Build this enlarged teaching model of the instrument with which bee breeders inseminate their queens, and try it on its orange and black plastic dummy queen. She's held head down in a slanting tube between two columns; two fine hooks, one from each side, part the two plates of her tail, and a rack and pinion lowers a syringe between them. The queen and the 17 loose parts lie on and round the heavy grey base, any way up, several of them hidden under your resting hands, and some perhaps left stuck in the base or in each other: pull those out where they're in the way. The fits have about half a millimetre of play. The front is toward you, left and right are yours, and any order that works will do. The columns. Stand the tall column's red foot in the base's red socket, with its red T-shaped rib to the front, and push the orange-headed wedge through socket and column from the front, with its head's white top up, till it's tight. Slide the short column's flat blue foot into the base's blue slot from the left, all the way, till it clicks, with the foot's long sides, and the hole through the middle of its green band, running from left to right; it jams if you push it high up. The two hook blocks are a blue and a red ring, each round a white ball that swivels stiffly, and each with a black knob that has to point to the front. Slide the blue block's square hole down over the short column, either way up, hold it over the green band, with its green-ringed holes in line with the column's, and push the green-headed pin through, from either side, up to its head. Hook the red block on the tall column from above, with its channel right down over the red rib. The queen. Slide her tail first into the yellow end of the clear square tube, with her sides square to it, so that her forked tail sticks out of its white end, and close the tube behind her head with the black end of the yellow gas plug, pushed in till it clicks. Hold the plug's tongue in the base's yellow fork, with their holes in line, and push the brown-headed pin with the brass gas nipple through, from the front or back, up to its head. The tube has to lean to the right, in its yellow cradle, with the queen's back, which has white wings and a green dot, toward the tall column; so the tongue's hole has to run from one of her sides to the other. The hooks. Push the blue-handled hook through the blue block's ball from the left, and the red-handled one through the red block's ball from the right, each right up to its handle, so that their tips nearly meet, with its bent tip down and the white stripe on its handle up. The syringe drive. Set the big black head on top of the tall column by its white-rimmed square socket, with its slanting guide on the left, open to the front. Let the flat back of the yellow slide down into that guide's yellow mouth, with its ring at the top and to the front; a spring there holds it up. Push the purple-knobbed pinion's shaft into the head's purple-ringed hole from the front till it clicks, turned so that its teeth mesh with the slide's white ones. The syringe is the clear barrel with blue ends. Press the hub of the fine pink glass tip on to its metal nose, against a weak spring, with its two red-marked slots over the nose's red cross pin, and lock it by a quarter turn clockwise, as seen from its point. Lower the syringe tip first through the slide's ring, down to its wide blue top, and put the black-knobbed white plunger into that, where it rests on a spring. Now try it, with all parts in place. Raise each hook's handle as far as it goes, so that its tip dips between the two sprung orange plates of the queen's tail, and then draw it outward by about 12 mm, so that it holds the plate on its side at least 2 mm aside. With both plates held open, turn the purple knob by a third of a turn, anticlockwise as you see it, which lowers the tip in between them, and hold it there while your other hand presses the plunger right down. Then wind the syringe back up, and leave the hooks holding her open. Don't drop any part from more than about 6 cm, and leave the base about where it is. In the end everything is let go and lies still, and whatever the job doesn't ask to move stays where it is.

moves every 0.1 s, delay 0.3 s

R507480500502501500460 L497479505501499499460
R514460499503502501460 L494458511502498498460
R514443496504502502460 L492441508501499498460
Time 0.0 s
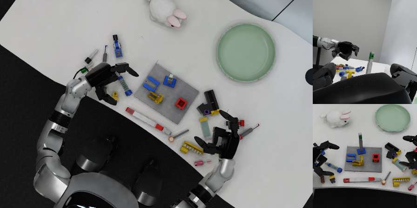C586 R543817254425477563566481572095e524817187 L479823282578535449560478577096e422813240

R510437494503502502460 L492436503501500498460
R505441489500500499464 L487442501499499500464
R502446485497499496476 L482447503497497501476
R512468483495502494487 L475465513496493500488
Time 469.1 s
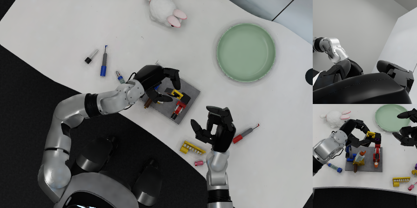C586 R533779259425467557565455561048e546789184 L515804277570553452555504584028e442789261

R452513491493479483508 L488491508
R437523485490472476508 L482489512
R437530481489471474507 L480488514
R444535476488472472506 L465491521
R449538472488473471505 L451496528
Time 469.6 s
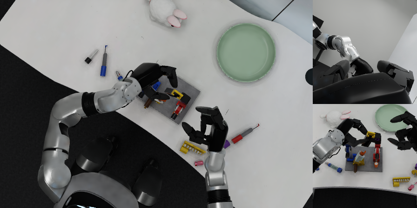C586 R521782257411483543545450574050e546787184 L511803280569554453554504584028e438788262

R458540470488475469505 L464498519
R465542468489477468505 L487498507
R476542468489481466505
R483543469489483465505 L498501503
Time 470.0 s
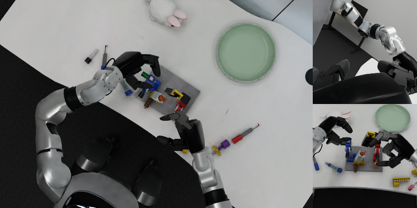C586 R503793248403520511501453588051e547783184 L497801288569554452554504584028e430785262

R495541472490487463505 L498501503
R503539474491491462505 L498501503
R519540483490500463505 L498501503
R530542490489508464505 L499501501
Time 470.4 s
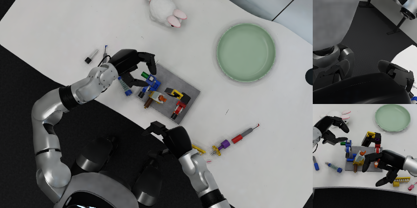C586 R496806238420558487465471589051e547779184 L498800288569553451556504583028e428785262

R543545497488517466505
R550545500489521468505e500508505
R554542499490525470505e499511505
R555537498491527470505
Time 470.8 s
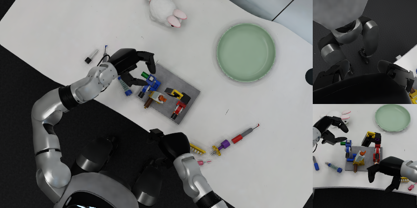C586 R505820234450585482464499593051e547776185 L497800289570553452555504584028e428785262

R556529495494529470505
R555526490495529471505
R551518486498529473505
R546513484500527474505
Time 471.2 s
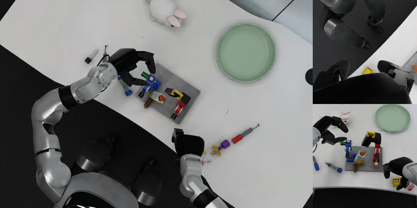C586 R523833234477596483496517598051e547779187 L497800289570553452555504584028e428785262

R539506483504526475505
R535501485507523478505
R521497491506515484505
R511496497504507491505
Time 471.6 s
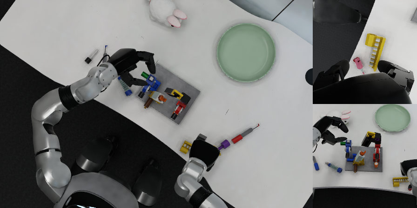C586 R538839228501599485534514593051e546784189 L497800289570553452555504584028e428785262

R501499498500503496505e500494508
R498502497498502499505
R498504495497501500505
R499505494497500500505
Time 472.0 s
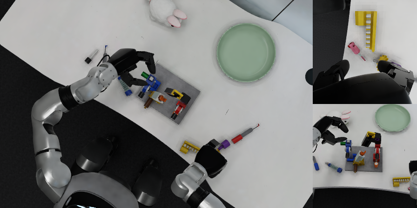C586 R544837227513599492547501589051e546787189 L497800289570553452555504584028e428785262

R500501499499500499505
R500499502501500499505
R501499501500500499505e500502497
R501499501500500499505
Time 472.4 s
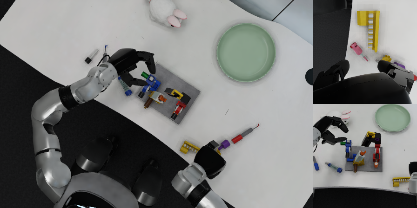C586 R543839226512599489547504588051e546786190 L497800289570553452555504584028e428785262

R501498502501500499505
R500500500500500500505e500502496
R499500500500500501505e500503496
R500499502501500500505
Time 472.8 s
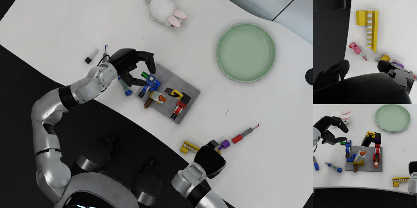C586 R544838226513599489548503588051e546786191 L497800289570553452555504584028e428785262

R500499501501500500505
R500500499500501500505
R500500500500500500505
R500500500500500500505
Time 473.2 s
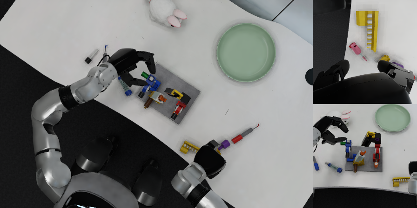C586 R543839226513599489548504588051e546786191 L497800289570553452555504584028e428785262

R500500501500500500505e500503496
R499501500500500500505
R491502506500499500505
R481505510499500500505
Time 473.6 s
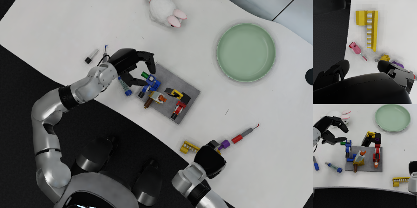C586 R544838226512599489548504588051e545785192 L497800289570553452555504584028e428785262

R475508510498501501505
R475509507497503501505
R476508508497503501505
R476507511497502500505
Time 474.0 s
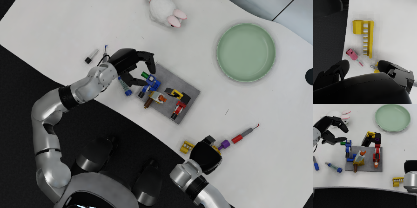C586 R538839231514599491546501589051e543786198 L497800289570553452555504584028e428785262

R478506511498502500505
R481507508499502499505e475467539
R488511499497504500505
R497514494497505500505
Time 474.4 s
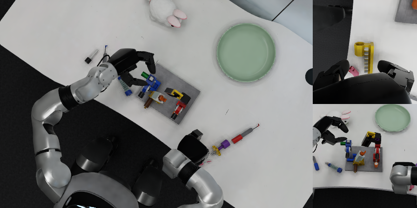C586 R528840237514599492545501589051e538785208 L497800289570553452555504584028e428785262

R502512496498503500505
R503508497499502500505
R503509497499501500505
R502508499500500500505
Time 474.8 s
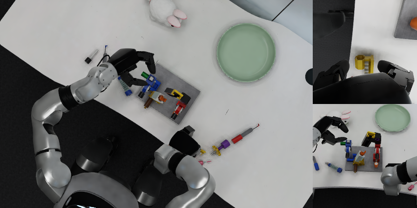C586 R525844237513599490548503588051e532780216 L497800289570553452555504584028e428785262

R502509499499500499505e497502503
R502508499499500499505e496502503
R503509499499500499505
R504508499500500500505
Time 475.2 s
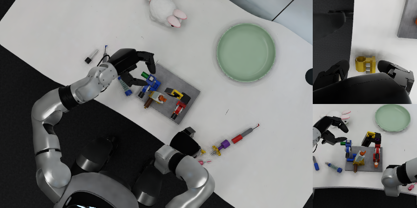C586 R525846237513599489548504588051e532781216 L497800289570553452555504584028e428785262

R502506499500500500505
R502503499500500500505
R502502499499500499505
R502502499499500499505
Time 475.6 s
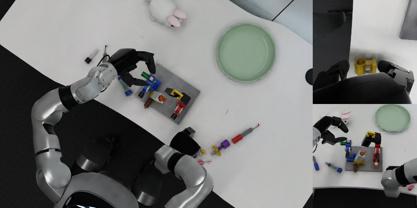C586 R525849236512599489548504588051e531782217 L497800289570553452555504584028e428785262

R502501499499500499505
R501501498499500500505
R501501498499500500505
R501501499500500500505
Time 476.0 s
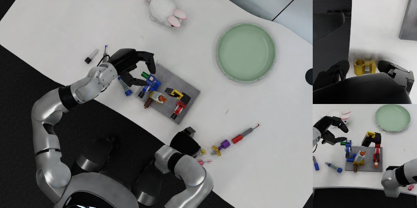C586 R526849237513599489548503587051e531782217 L497800289570553452555504584028e428785262

R501500500500500500505
R500500500500500500460
R500500500500500500460
R500500500500500500460
